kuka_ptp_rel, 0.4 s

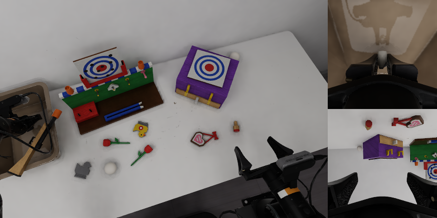R joints -2 1 3 7 17 -4, 181 -297 168, 95 0 -32, 1 100 3, 100. L joints 14 130 -90 -5 30 4, 512 397 37, 42 8 -91, -19 98 0, 15. Camera 130 -7 767, 37 -11 -92, -30 -96 0

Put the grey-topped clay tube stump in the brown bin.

L: PTP_REL {A1 0.14, A2 0.04, A3 -0.04, A4 -0.11, A5 0.01, A6 0.25}
L: GRIP(0.0)
